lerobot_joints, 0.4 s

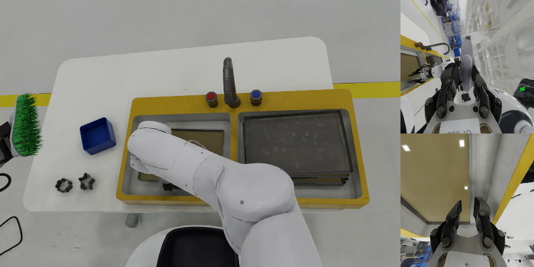R joints -37 -91 -5 -48 140 23 -61, 390 15 33, 0 0 -100, -100 9 0, 28. L joints 106 -30 -79 -93 -63 -39 -47, 396 277 379, 59 -77 22, -22 11 97, 22. Camera 145 -211 867, 42 17 -89, 4 -98 -17
{"right_j1.pos": -36.8, "right_j2.pos": -90.8, "right_j3.pos": -5.0, "right_j4.pos": -47.9, "right_j5.pos": 140.0, "right_j6.pos": 23.1, "right_j7.pos": -61.1, "right_grip.pos": 25, "left_j1.pos": 106.3, "left_j2.pos": -30.4, "left_j3.pos": -79.3, "left_j4.pos": -92.9, "left_j5.pos": -62.7, "left_j6.pos": -39.0, "left_j7.pos": -47.1, "left_grip.pos": 20}

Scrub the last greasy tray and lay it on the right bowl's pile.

{"right_j1.pos": -37.6, "right_j2.pos": -92.4, "right_j3.pos": -5.6, "right_j4.pos": -44.6, "right_j5.pos": 139.2, "right_j6.pos": 23.8, "right_j7.pos": -59.2, "right_grip.pos": 0, "left_j1.pos": 106.3, "left_j2.pos": -30.4, "left_j3.pos": -79.3, "left_j4.pos": -92.9, "left_j5.pos": -62.7, "left_j6.pos": -39.0, "left_j7.pos": -47.1, "left_grip.pos": 0}
